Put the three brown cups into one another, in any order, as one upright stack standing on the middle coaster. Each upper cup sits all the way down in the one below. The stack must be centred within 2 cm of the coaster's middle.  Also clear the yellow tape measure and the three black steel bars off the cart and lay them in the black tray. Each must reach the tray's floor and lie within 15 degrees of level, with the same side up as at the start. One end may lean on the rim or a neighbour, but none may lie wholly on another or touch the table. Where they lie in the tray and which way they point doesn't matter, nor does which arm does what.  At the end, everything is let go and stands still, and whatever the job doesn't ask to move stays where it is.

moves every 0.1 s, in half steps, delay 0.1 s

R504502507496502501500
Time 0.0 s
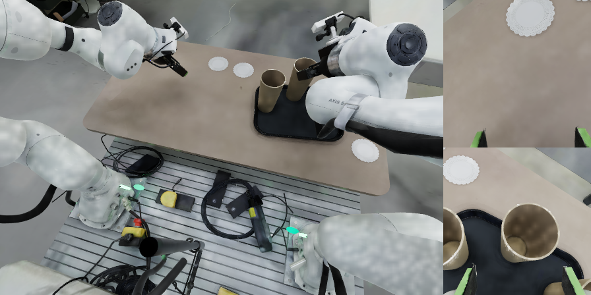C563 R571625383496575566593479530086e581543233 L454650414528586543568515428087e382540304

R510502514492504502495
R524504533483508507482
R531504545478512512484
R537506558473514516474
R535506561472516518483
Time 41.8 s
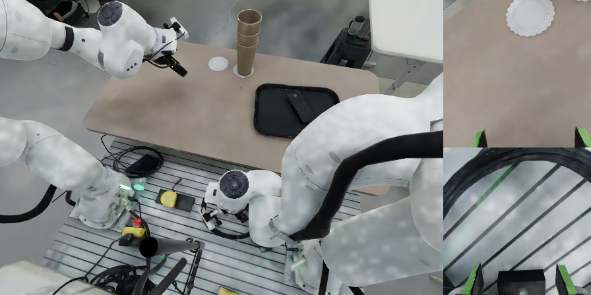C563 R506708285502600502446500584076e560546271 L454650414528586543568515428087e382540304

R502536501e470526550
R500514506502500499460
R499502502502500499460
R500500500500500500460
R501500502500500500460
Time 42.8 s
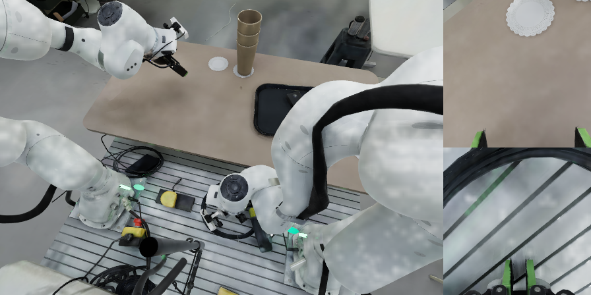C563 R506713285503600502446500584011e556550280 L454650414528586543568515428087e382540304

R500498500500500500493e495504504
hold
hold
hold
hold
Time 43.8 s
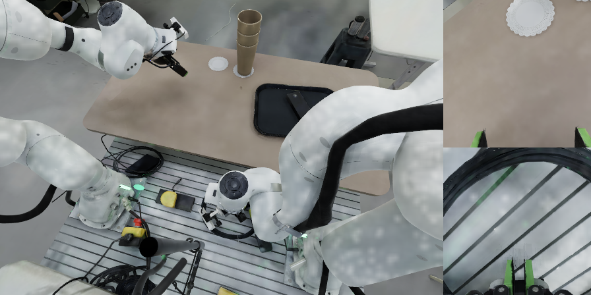C563 R505707286502600502446500584017e561546270 L454650414528586543568515428087e382540304

R504398493500500500540e570480284
R503410487498500501540e571492319
R499424480497500503540e565500360
R497456480497498503539e541504422
R501492496498498501530
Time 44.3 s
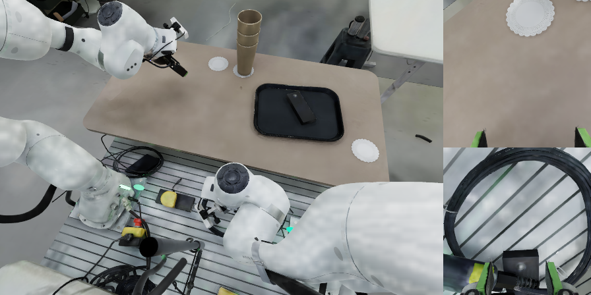C563 R505690285503600503446499584061e571542240 L454650414528586543568515428087e382540304

R504512507498500501521
R499504504498500501512
hold
hold
hold
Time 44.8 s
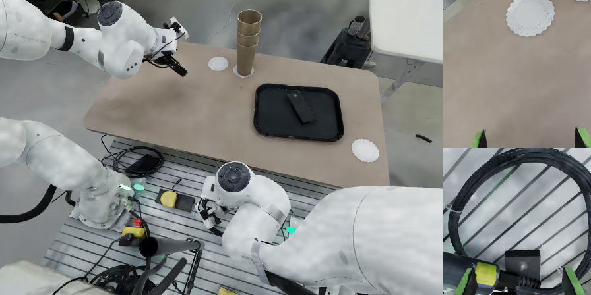C563 R506690285503600502446500584087e572542239 L454650414528586543568515428087e382540304

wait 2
R510504506503498497500
R518506512505496495500
R538510531511492489500
R551514544514488484500
R566520552519486478500
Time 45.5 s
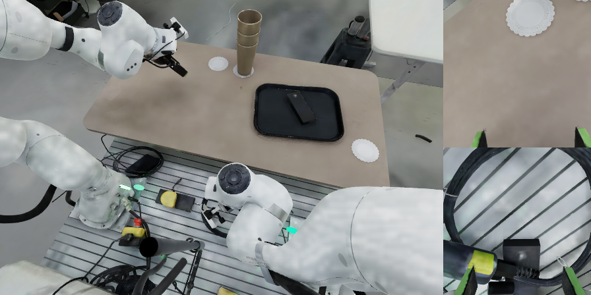C563 R513692290511599508441500581087e571543238 L454650414528586543568515428087e382540304

R569520554521484478500
R559516548519486480500
R548514539517488485500
R525508524510492491500
R517506516507494496500
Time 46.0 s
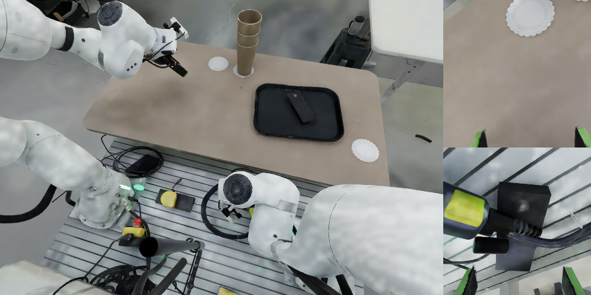C563 R526696300524594524432499574087e565544236 L454650414528586543568515428087e382540304

R506502507
R503502503
hold
hold
hold
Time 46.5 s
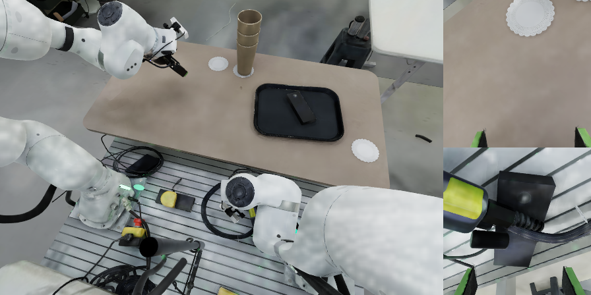C563 R528696301525593526431498572087e563545236 L454650414528586543568515428087e382540304

R501508504
R504518505
R508540508498502501500
R511554511
R508552512
R507546511e433522537
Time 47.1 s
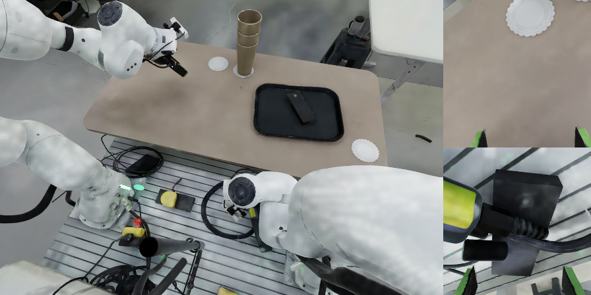C563 R531704304525593526432498573087e554546244 L454650414528586543568515428087e382540304

R506542507e435524520
R506536509
R502524506
R499514502
R499506502500500500460
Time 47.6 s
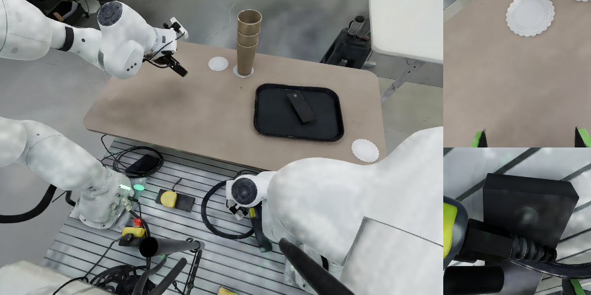C563 R532712305525593526432498573087e543550248 L454650414528586543568515428087e382540304

R501504504500502500460
R499500502500500500460
R498500501500500500460
R498500501500500500460
R498496501500500500460e499500502
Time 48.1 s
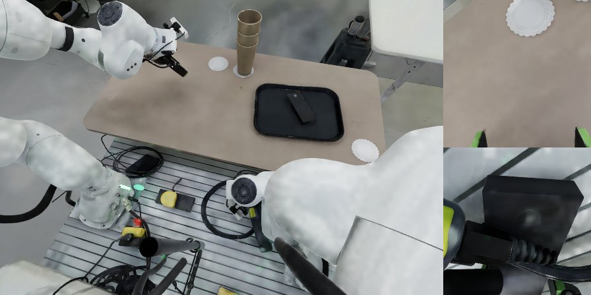C563 R532712305525593526432499573061e542551248 L454650414528586543568515428087e382540304

R499496502500500500460
R497494503501500502460
Re497502505
Re496502507
Re495502505
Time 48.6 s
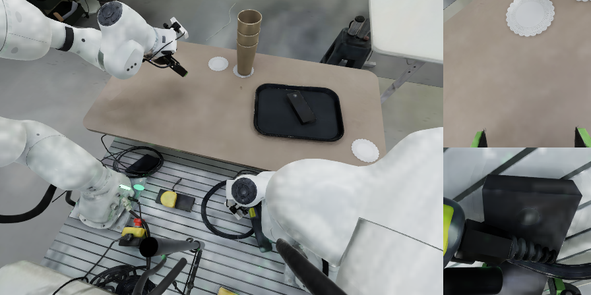C563 R532712305525593526432498573060e543551248 L454650414528586543568515428087e382540304

Re495502505
Re493502506
Re493504506
Re493504504
Re491504505
R489492499
R481484497
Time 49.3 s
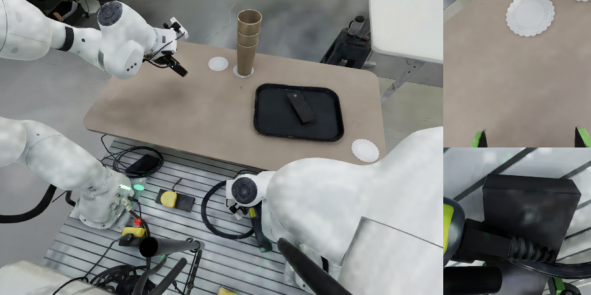C563 R532711305525593526432498573060e546549248 L454650414528586543568515428087e382540304

R461460488
R451444478
R449424466499504498490
R455414465501506498490e592482427
R470380467502520499490e607496369
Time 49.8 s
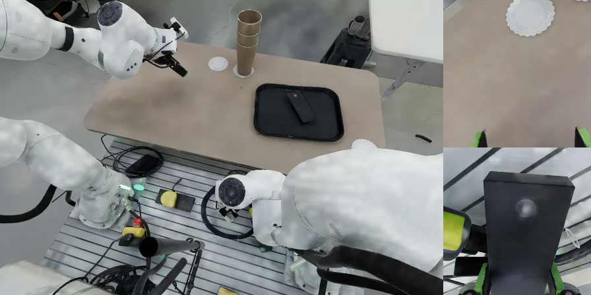C563 R523701302526593525433498574060e560545243 L454650414528586543568515428087e382540304

R474348459500532500490e632510337
R490318463499546502490e648524329
R500302463494558508490e648536343
R527320484492568510490e611538383
R555362520495568505490e546530433
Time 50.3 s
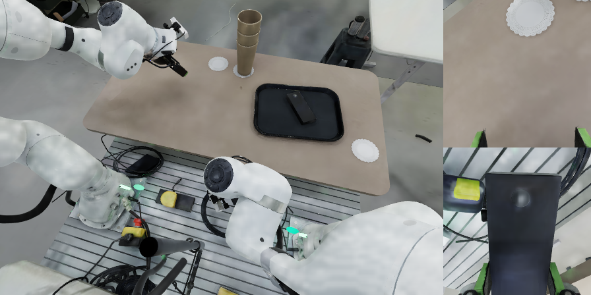C563 R524671298533593517461497592059e576547222 L454650414528586543568515428087e382540304

R585434574499566498490
R584468593499564498490
R582480594502560499490
R581484592501558498490
R584492593501556498490
